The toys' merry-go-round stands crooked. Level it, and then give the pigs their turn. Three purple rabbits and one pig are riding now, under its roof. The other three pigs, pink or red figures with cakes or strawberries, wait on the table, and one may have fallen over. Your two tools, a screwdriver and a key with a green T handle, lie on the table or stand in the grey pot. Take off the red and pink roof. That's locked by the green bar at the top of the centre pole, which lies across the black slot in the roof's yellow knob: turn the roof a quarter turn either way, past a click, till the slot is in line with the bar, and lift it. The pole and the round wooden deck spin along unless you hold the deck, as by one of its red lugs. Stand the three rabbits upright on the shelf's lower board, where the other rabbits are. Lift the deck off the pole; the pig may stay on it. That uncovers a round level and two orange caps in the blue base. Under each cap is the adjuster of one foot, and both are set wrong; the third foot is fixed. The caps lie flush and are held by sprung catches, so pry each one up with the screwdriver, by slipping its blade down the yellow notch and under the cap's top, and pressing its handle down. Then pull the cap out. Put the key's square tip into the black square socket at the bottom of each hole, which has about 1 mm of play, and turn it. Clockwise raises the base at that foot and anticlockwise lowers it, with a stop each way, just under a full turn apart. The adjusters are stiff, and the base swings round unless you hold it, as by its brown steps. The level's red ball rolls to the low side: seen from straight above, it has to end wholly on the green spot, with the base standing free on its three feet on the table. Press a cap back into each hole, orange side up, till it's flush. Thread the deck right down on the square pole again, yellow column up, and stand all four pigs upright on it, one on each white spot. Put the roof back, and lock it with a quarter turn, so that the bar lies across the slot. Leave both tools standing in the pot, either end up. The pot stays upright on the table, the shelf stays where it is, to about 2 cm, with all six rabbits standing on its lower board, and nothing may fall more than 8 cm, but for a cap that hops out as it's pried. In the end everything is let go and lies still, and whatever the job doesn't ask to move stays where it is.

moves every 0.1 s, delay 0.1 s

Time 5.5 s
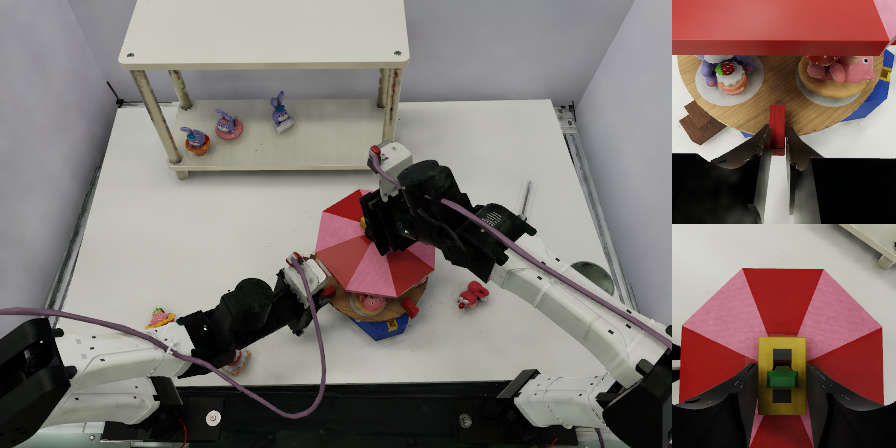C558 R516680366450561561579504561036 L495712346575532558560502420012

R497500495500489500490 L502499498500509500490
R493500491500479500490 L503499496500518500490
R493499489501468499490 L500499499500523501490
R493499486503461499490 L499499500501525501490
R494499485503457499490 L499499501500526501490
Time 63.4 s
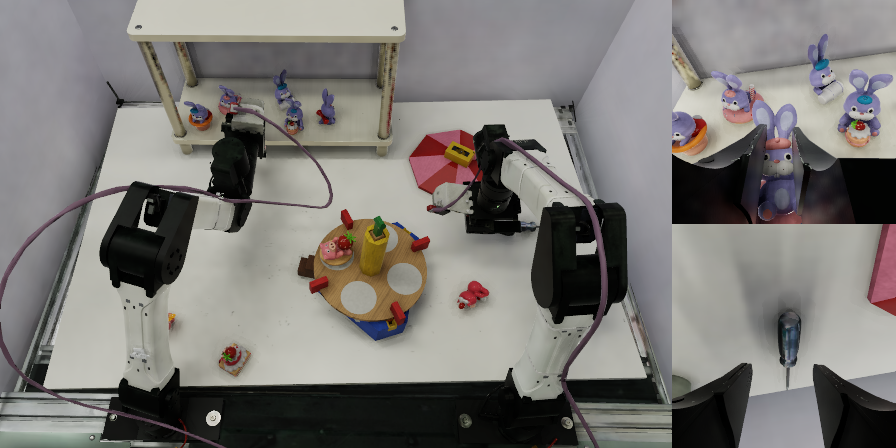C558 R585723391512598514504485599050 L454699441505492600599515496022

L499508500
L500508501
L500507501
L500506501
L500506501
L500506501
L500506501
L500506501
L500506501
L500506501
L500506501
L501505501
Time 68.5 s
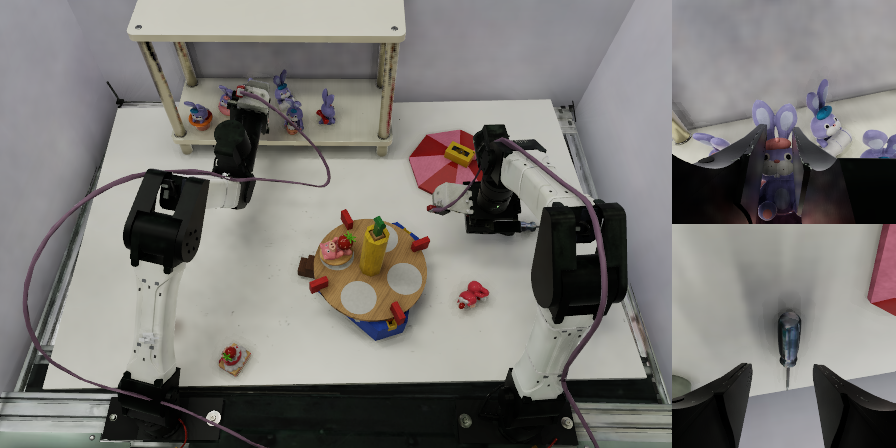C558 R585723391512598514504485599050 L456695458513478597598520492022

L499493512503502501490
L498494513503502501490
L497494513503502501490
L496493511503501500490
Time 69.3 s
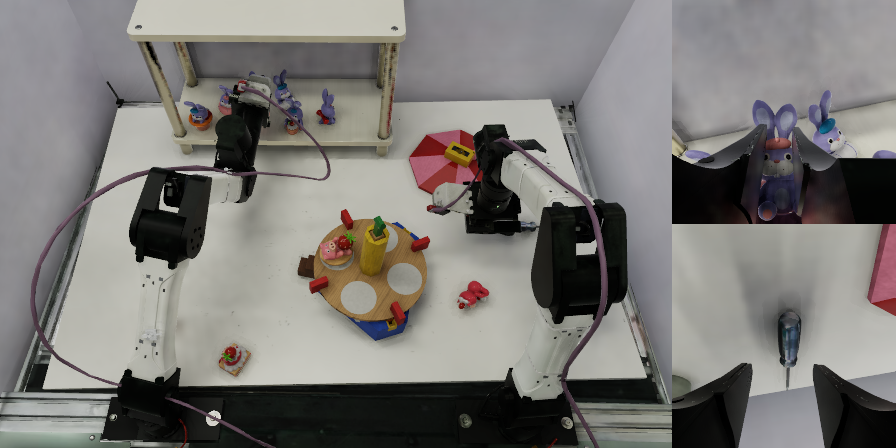C558 R585723391512598514504485599050 L456696462514476596597521491022

L498493503
L498494503
L498496502
L499499501
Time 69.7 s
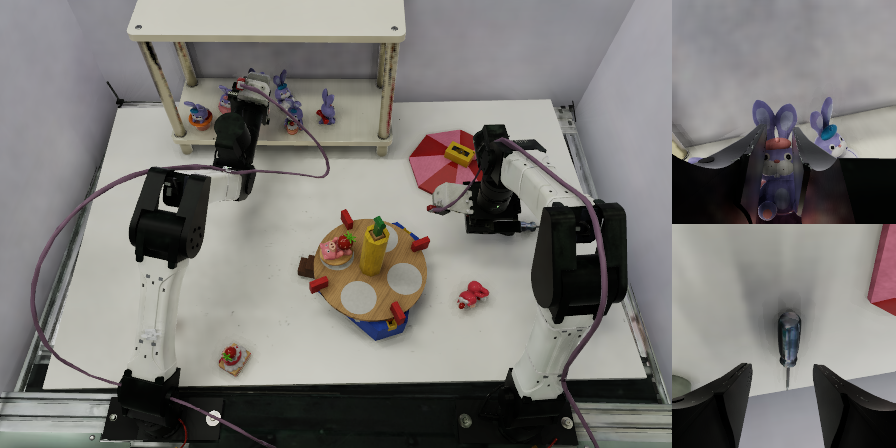C558 R585723391512598514504485599050 L456694463514474596597521491022

hold
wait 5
L500503500
L500506500
L500506500
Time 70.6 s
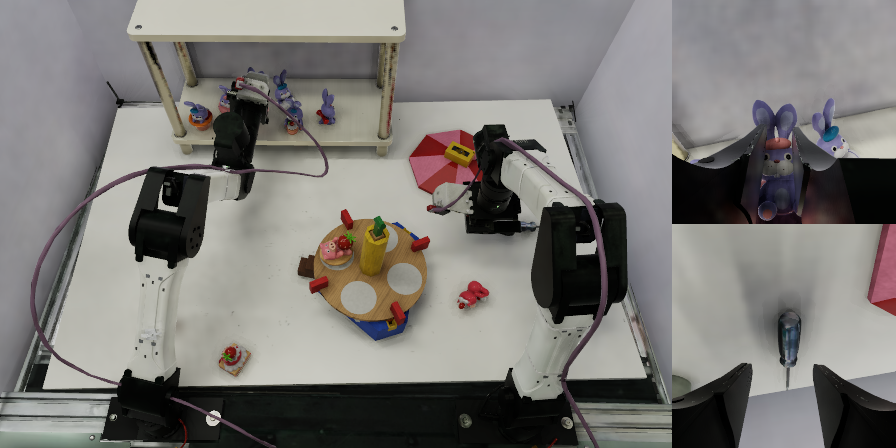C558 R585723391512598514504485599050 L456694464514475596597521491022

L500507500
L500505499
L500503499
L500502499
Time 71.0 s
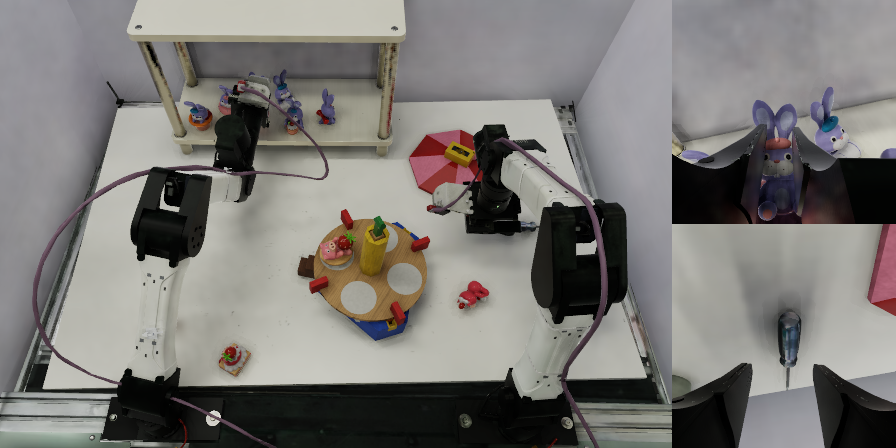C558 R585723391512598514504485599050 L456698464515477596597522491022

L500502498
hold
L500500498503500500490
L500501498503500500490
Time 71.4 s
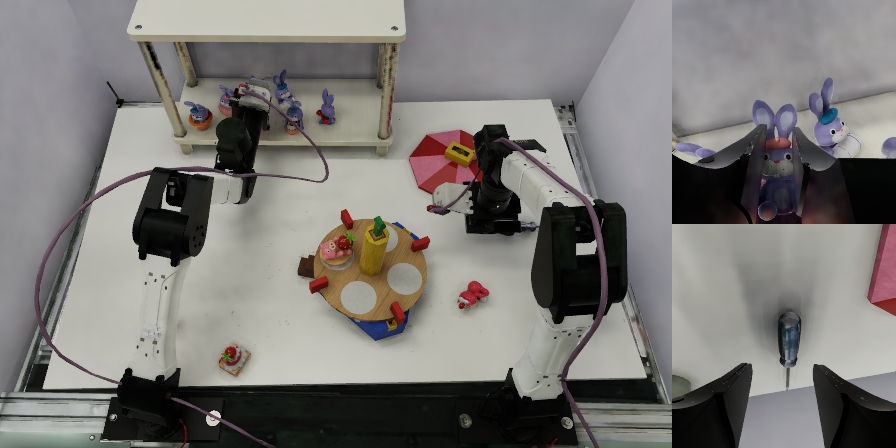C558 R585723391512598514504485599050 L456700464515477596597522490022

L500501498503500500490
L500503498
L500503498503500500490
L500501498503500499490
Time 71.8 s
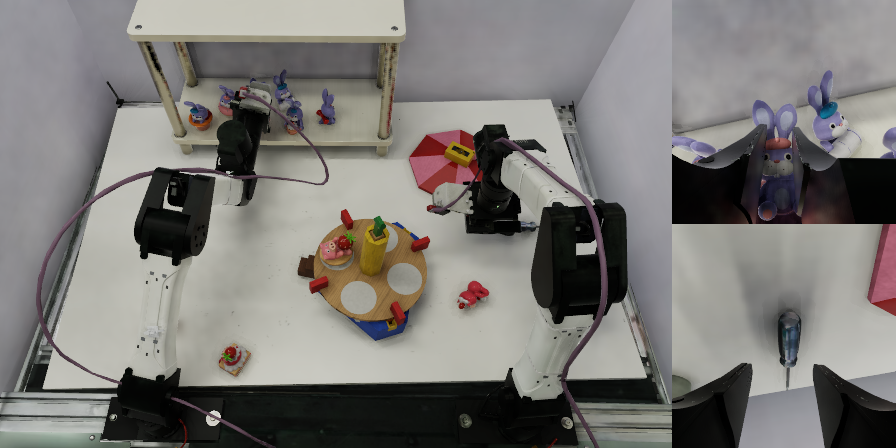C558 R585723391512598514504485599050 L456702464515477596597522490022

L500501498503500499490
L500503498
L500504498
L500506498
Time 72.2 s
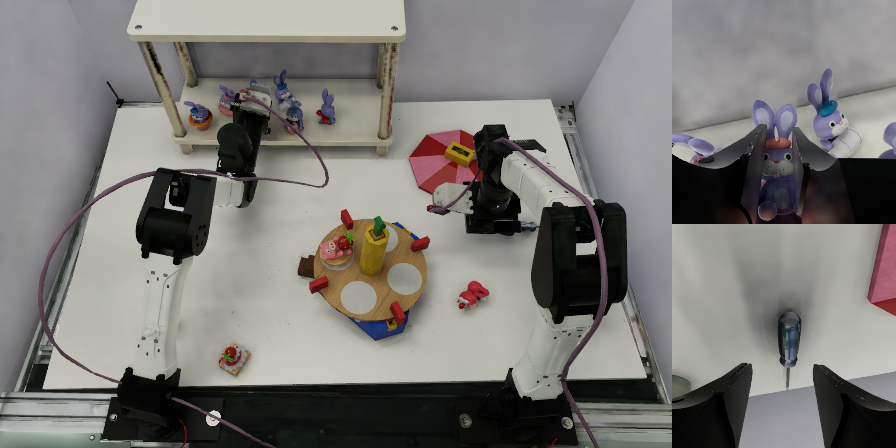C558 R585723391512598514504485599050 L456702464515475596597522491022

L500509499
L500509499
L500509499
L500509499
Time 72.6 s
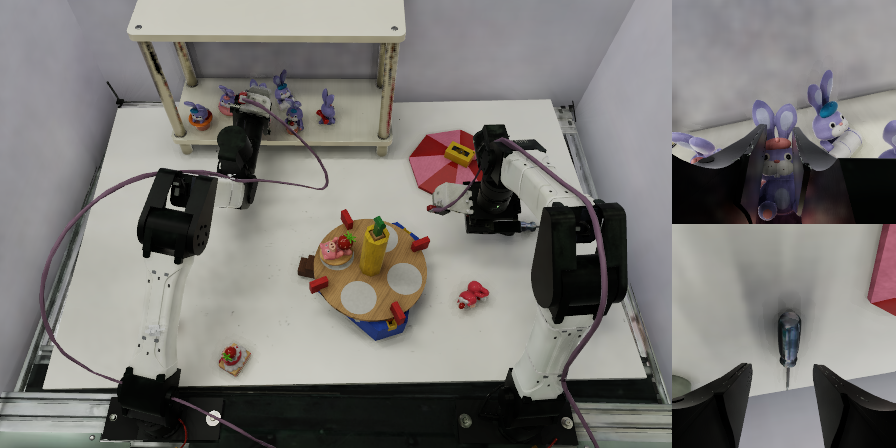C558 R585723391512598514504485599050 L456702464514473595597521491022

L500509499
L500509499
L500509499
L500509499
L500509500
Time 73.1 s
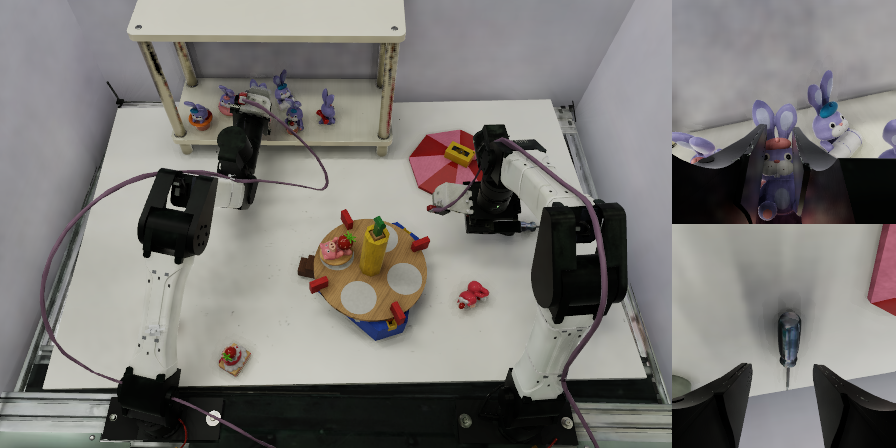C558 R585723391512598514504485599050 L456702464514472595597521491022

L500509500
L500508500
L500500500500500500490
hold
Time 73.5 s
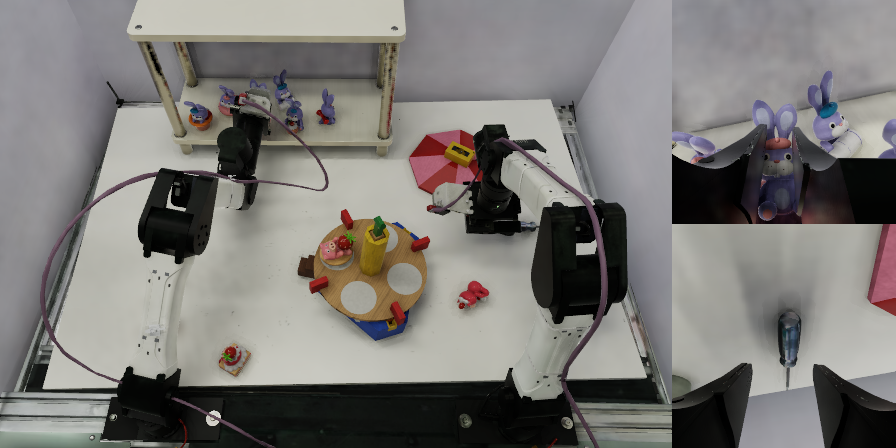C558 R585723391512598514504485599050 L456702464514472595597521492022

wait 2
R489500511507506507500 L500500500500500500533
R477499521513512515500 L500500500500500500533
R461496534521519524500 L500500500500500500527
R448492543527524531500 L500495500
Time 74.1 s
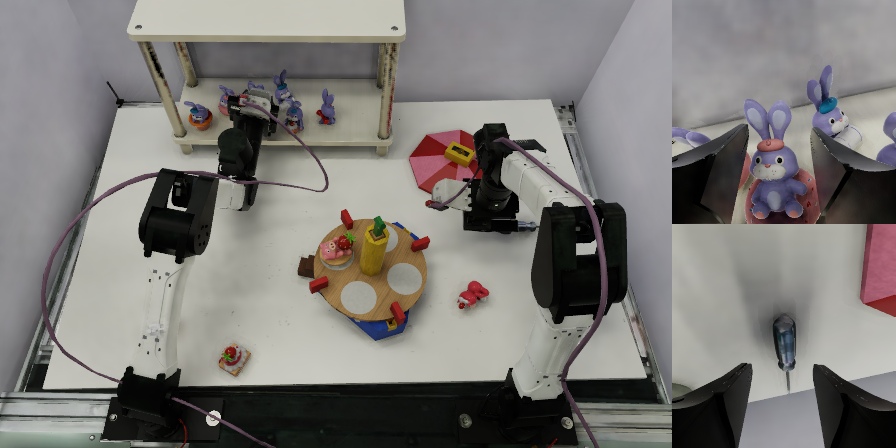C558 R582723395507598520514479597050 L456705464514474595597521491054

R440487548529526535496 L499487489503500499500
R435481550531526538500 L497482478504500499500
R435473553532526539495 L496479468505500499500
R437467554533526540500 L497463463507500498500
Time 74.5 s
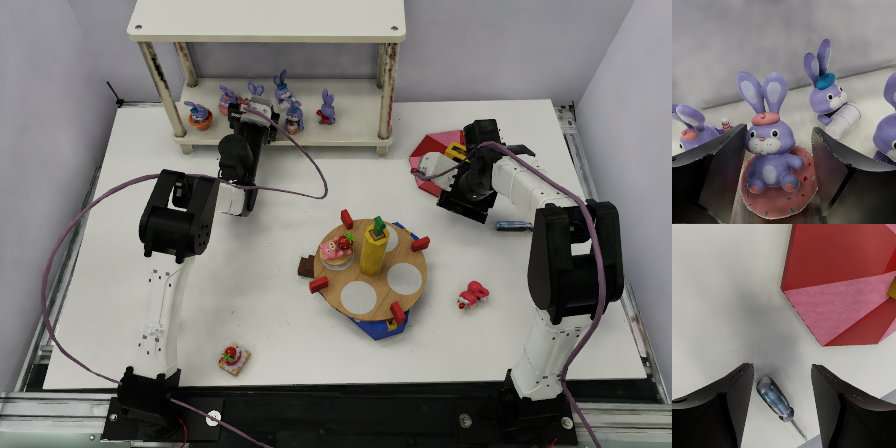C558 R567724406488590543545466583047 L455710459515478596597521490054

R439460554533525539500 L499457462508501499500
R441455554533525539500 L501455462508501498500
R444453552532524538500 L499457466507505498495
R447453550532523538500 L497462469504509498495
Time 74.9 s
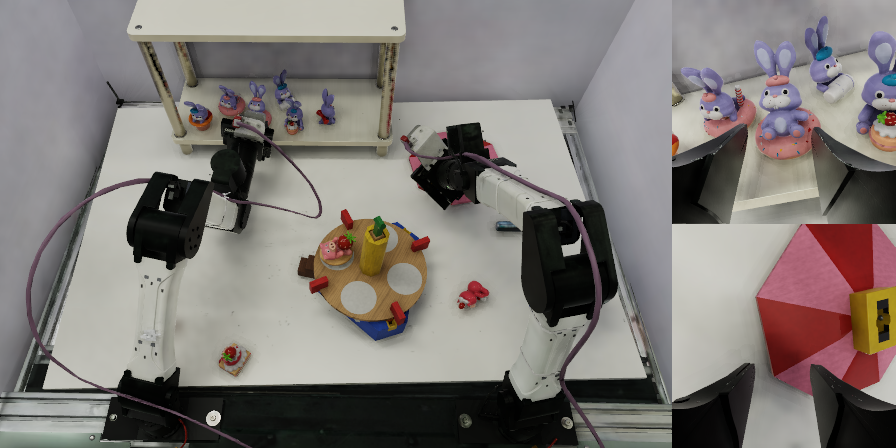C558 R552719418476571567573468560045 L452710448515481597597522489053

R452458547530523537500 L486469473498515498494
R456464544529523536500 L474476475493519497500
R460471539526522534500 L458482478490520496500
R463474535525520532500 L455488478488520497500
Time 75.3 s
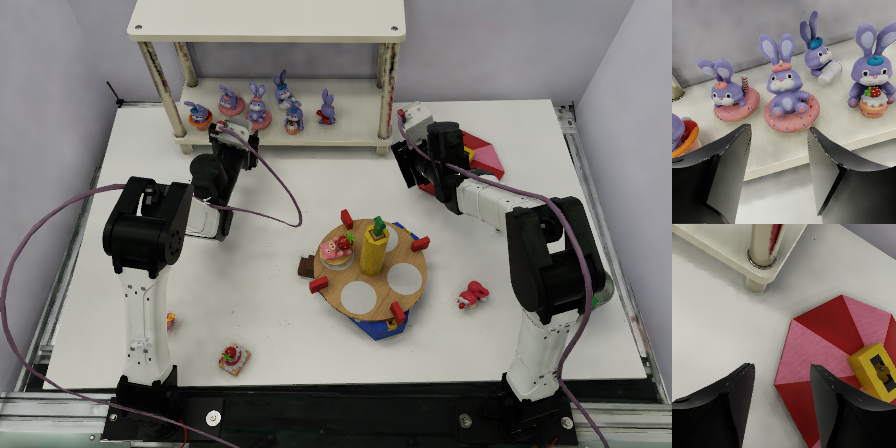C558 R539713429474547585591481538045 L444707442527488596595520476047

R469475530522517528500 L460496475487522497500
R473476525520515524500 L465502472485523497500
R480479519516511517500 L466504472485523496495
R484481515513508512500 L464504472485523495495
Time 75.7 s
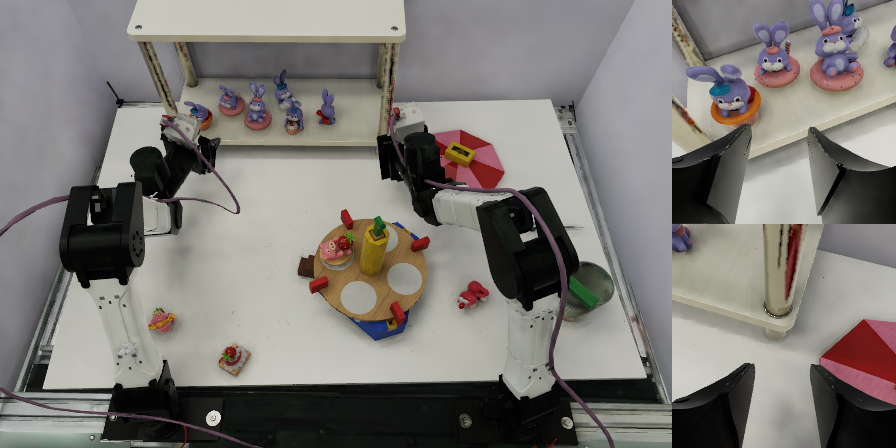C558 R531714434479532592597496523045 L425710436540501592591513460046

R489479512511505508500 L463501483487523494500
R493477511510503506500 L462496495489523494500
R495475510510502505500 L467494508493521495500
R495475510509502505500 L472506512493520495500
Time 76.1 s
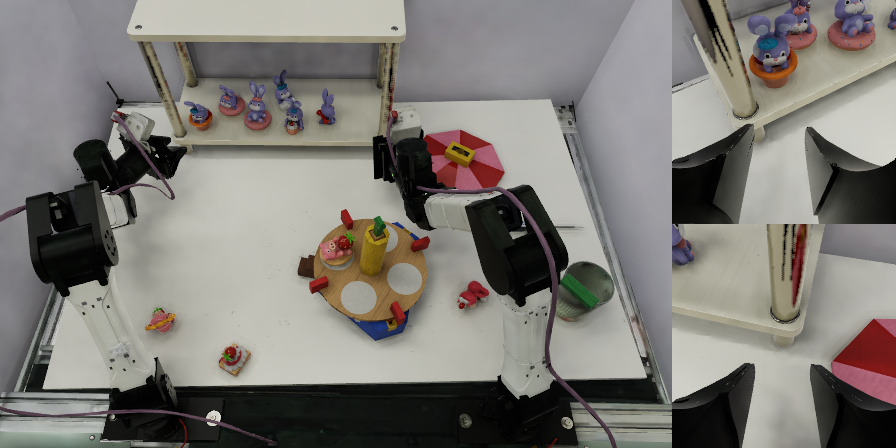C558 R529715435481529594598499520045 L408708436554507584584505446043

R495476509509501504500 L482514511493515496500
R495477509508501504500 L488511510496511497500
R495479508508501503500 L495502505498507499500
R495483506506501503500 L499495502500505500500
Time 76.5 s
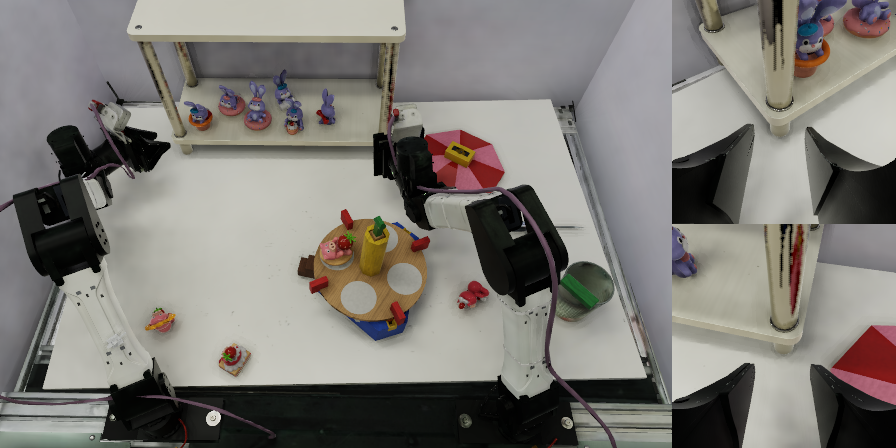C558 R529712436481525595598500519045 L402713440562509578578498437043

R496490503504500501500 L501493500501504500500
R498497501 L500494500501503501500
L500494500
R501502500 L499494501
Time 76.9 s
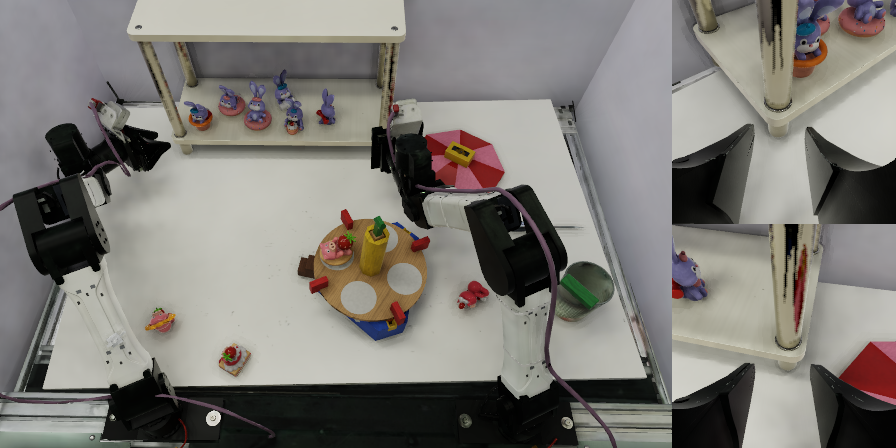C558 R528708437481520596598501519045 L403713440564509576576498436043

R501502500 L499495500
R501502500 L499496500
R501502500 L499497500
R501503499 L499497500
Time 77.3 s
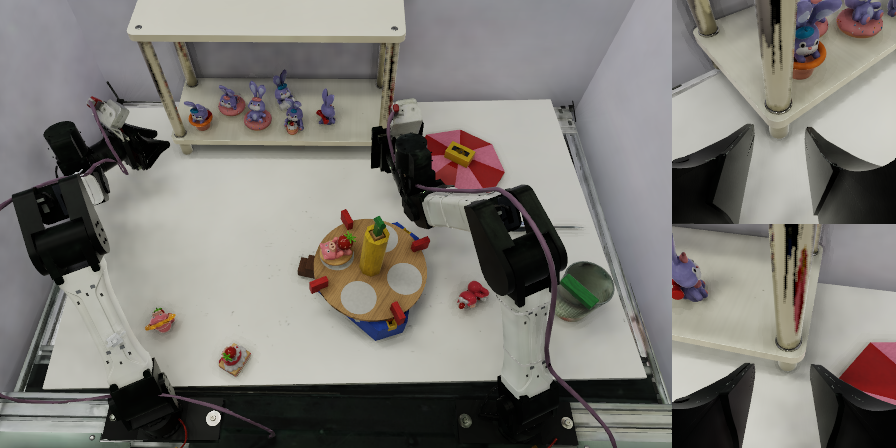C558 R528708437481520596598501519045 L403712440565509575576498435043

R501503499 L500497500
R501503499 L500498500
R501503499
R501503499
R501503499
R501503499
R501503499
R501502499
R501503499
R501502499
R500502499
R500502499
hold
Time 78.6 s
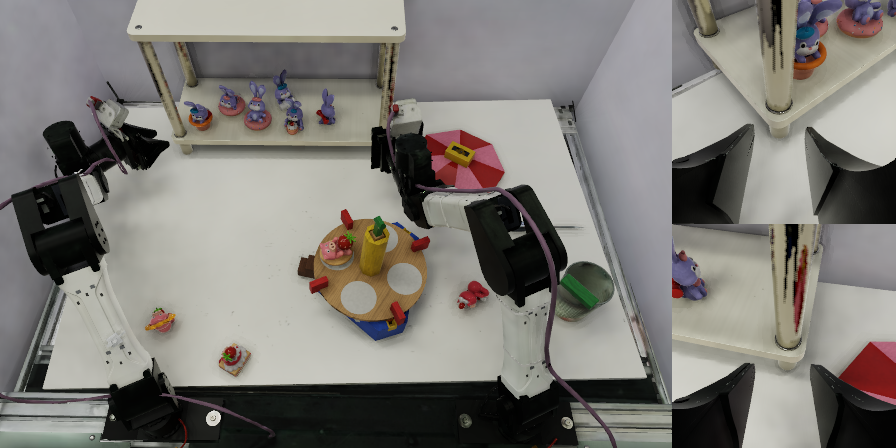C558 R528709437481521596598501519045 L403712440565509575576498435043

hold
R500503507499500500504 L506499509500498499509
R500506515498500500500 L511498519500497499509
R499507522498500500507 L517499525501498499507
R498503525 L520500529
R499499525 L522508525
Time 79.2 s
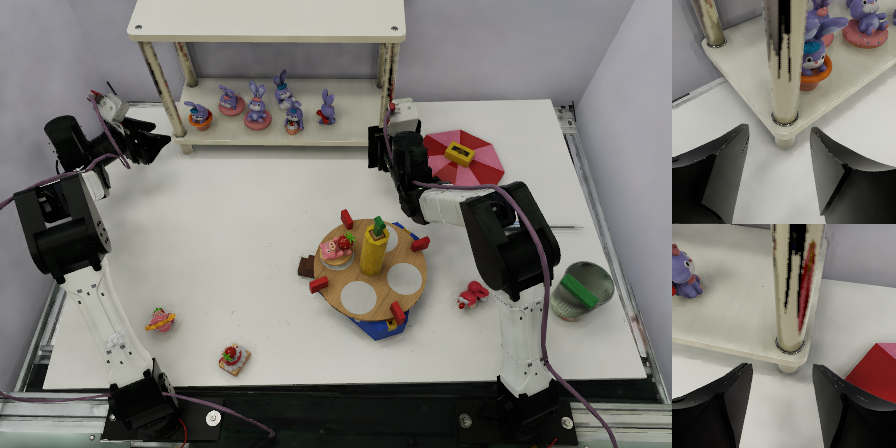C558 R527712442481523595598501519052 L405708444564507576576501435051

R499497524 L518515521498500498500
R498495521502500501500 L510515514497499498500
R498495518 L505512510498498499500
R499496512 L503511506498498499500
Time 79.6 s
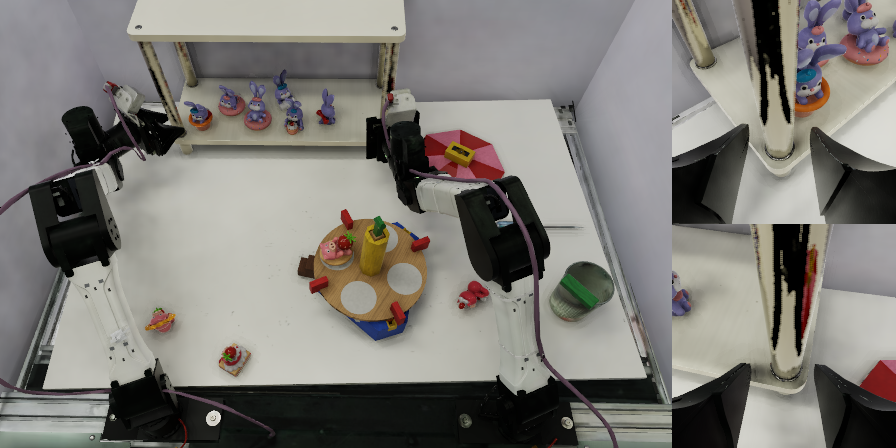C558 R527713448481523595598501519052 L410709448566507575575501434051

R499494508 L502510505498498498500
R500493505 L502510504498499498500
R500493504 L502510504498499498500
R500492504 L502510504498499499460
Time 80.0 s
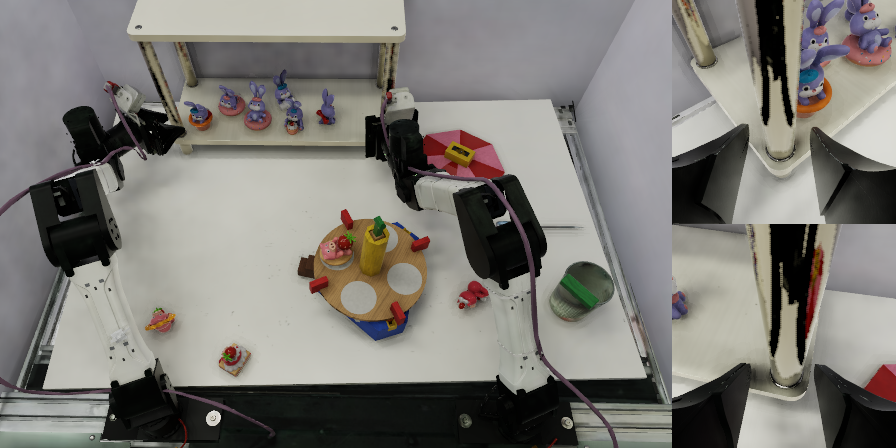C558 R526714448481524595598501519052 L410710449565507576576500435051

R500492505 L501507503499499500460
R500492504 L501501503500500500472
R501495503 L500499503501499501487
L500499503501499501487
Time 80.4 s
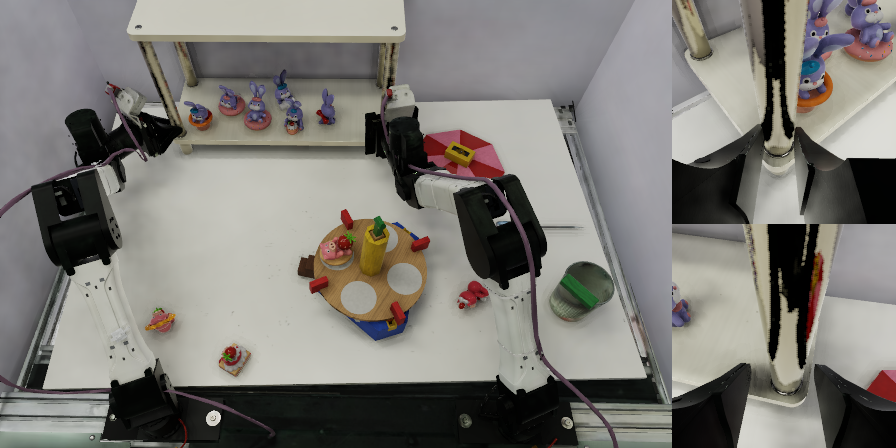C558 R526711450481522596598501519052 L410712448565508575576498435025

L500499503501499501487
R500501500500500501460 L500500503
R499500500500500501460 L500499503
R499500500500500501471 L500500503
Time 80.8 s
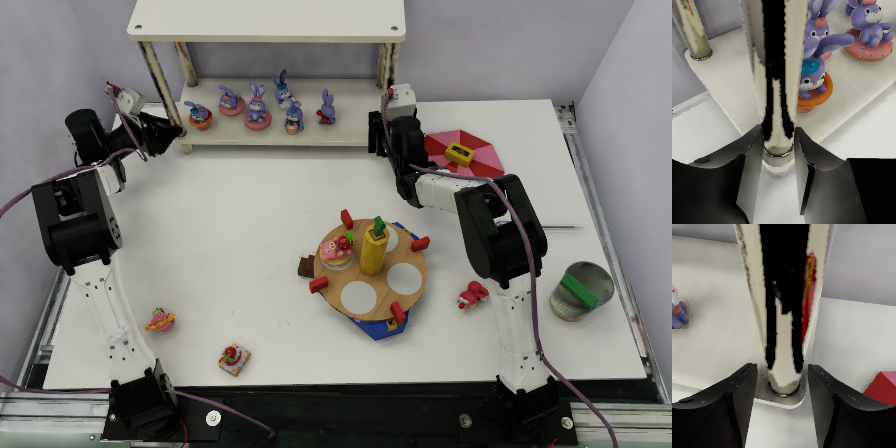C558 R527711450481522596598501519033 L410712448565508575576498435025

R497500499500500501488 L500499503
R498500499500500501488 L500499503
R499500499500500501488 L500500503
R500501500 L500499503
L500499503
L500499503
L500499503
L500499503
L500499503
L500499503
L500500503
R500499496 L500499498
R499499492501501501490 L500498494
R500499488 L500498489
R501499484 L501499484
R501499480 L501499480
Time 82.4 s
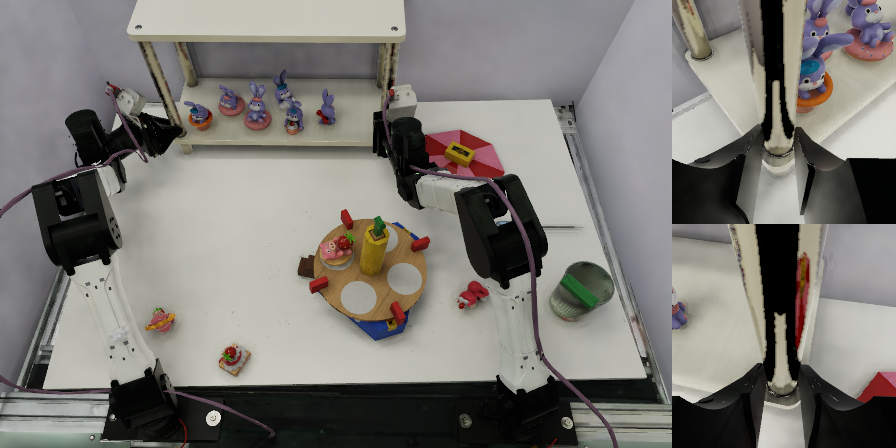C558 R527711450481520596598501519025 L410712448565507576576499435025

R501499477 L501499476
R501500475 L502499474
R500500475497501500490 L502499473
R499499475497501500490 L500499473
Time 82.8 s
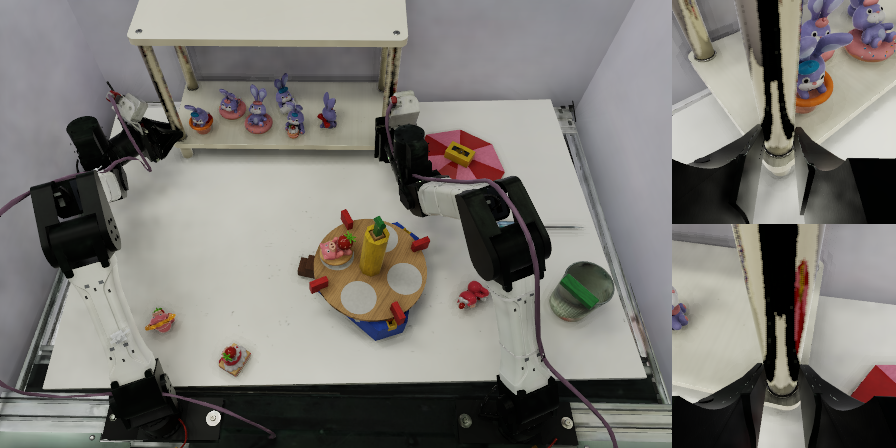C558 R528711446481518596598501519025 L411712444564506577577500436025

R498499475497501500490 L500500472
R498500474497501500490 L499499471
R497500474497501500490 L499500470
R497500474497501500490 L499500470498502500490
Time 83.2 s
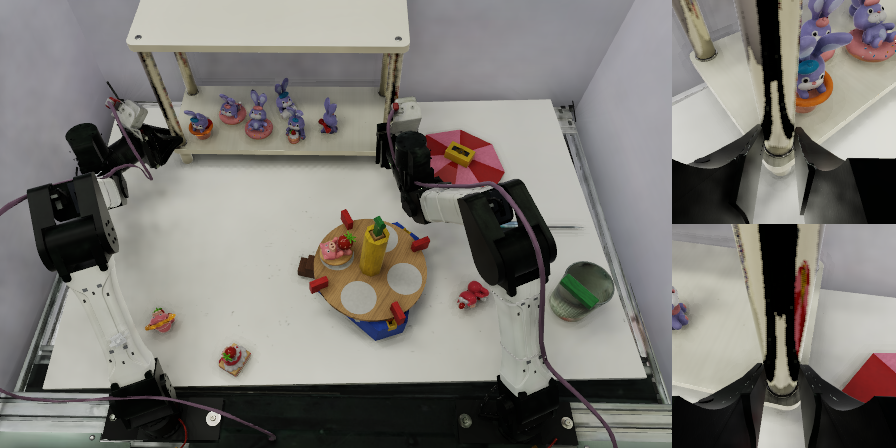C558 R528711441481518596598501519025 L411712440563506577578500437025

R497500474497501500490 L499500470498503500490
R497500474496500500490 L499500470498503500490
R497501474496500500490 L499501470497503499490
R497501479496500500490 L499501474497503499490
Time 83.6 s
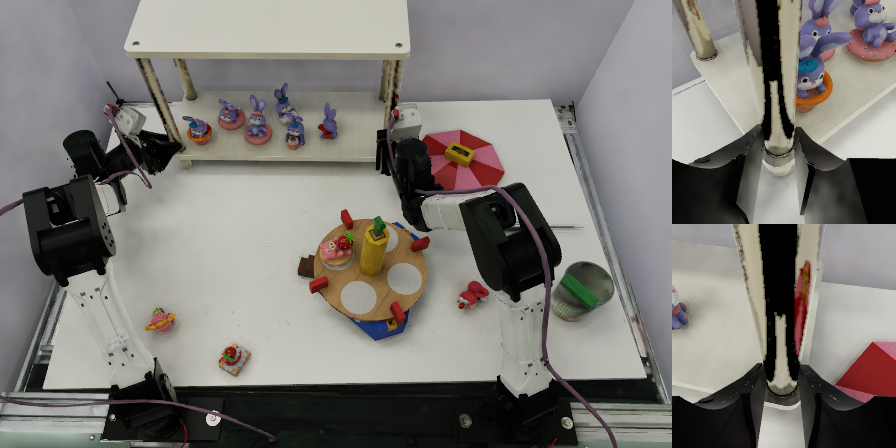C558 R528711437481519596598501519025 L411712436563507578578501437025

R497501483496500500490 L499501478497503499490
R497501486497500500490 L499501481497503499490
R497501487497500500490 L499501482497503499490
R497501487497500500490 L499501482497503499490
R497501487497500500490 L499501482497503499490
